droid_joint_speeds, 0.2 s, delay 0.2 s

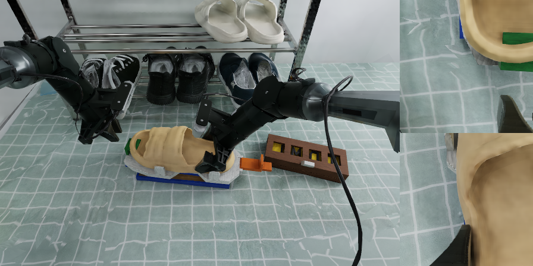R joints 31 118 -85 42 43 -77, 369 25 73, 11 56 -82, 98 -18 1, 83. L joints 3 109 -87 -21 66 104, 408 236 103, 10 -24 -96, -98 14 -14, 19. Camera 2 35 527, 69 0 -72, -1 -100 0

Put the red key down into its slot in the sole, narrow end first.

[0.00, 0.00, 0.00, 0.01, -0.01, -0.02, 0.34, 0.00, 0.00, 0.00, 0.00, 0.00, 0.00, 0.76]
